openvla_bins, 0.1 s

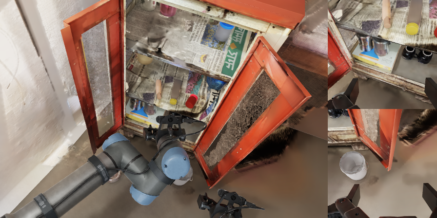R 196 335 908, 10 -5 99, 94 34 -7, 87. L -6 70 945, -13 -26 96, 99 3 14, 88. Camera 1254, 13 -54 -83

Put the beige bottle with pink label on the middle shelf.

128 128 128 128 128 128 255 128 129 127 128 128 128 254
